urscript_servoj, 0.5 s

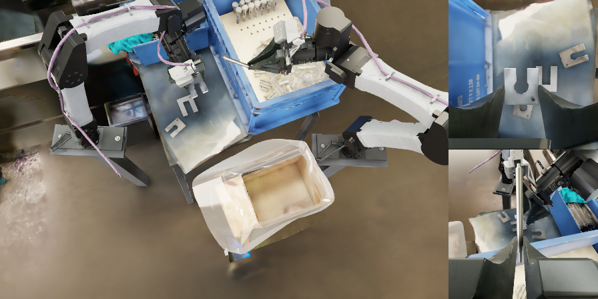R joints 46 62 42 8 -51 -16, 134 -80 252, -13 98 -13, 98 14 12, 8. L joints -51 107 86 -74 45 110, 140 74 123, -58 -41 -70, -42 89 -17, 50. Camera -294 -30 1024, 26 1 -97, 4 -100 0
servoj([0.8070, 1.0791, 0.7367, 0.1388, -0.8838, -0.2764]) # right
rq_move(230) # right
servoj([-0.8880, 1.8588, 1.5023, -1.2884, 0.7914, 1.9153]) # left
rq_move(109) # left

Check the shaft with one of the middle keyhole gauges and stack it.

rq_move(255) # right
servoj([-0.9016, 1.8952, 1.3308, -1.1715, 0.6880, 1.8692]) # left
rq_move(235) # left
